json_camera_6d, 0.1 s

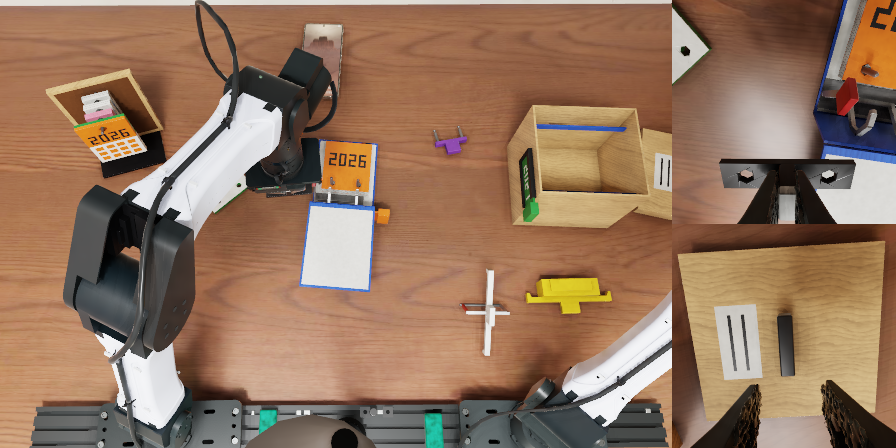R 598 -87 877, 6 9 99, 97 23 -8, 34. L -72 -57 836, 1 32 95, 100 -9 2, 7. Camera 883, 0 -34 -94
{"right": {"position": [0.598, -0.087, 0.877], "rotation": [0.232, -0.970, 0.077, 0.971, 0.226, -0.082], "gripper": 0.034}, "left": {"position": [-0.072, -0.057, 0.836], "rotation": [-0.089, -0.944, 0.317, 0.996, -0.087, 0.021], "gripper": 0.007}}

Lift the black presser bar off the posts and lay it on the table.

{"right": {"position": [0.598, -0.087, 0.877], "rotation": [0.231, -0.970, 0.076, 0.971, 0.225, -0.082], "gripper": 0.034}, "left": {"position": [-0.108, -0.034, 0.849], "rotation": [-0.182, -0.922, 0.343, 0.983, -0.168, 0.070], "gripper": 0.000}}
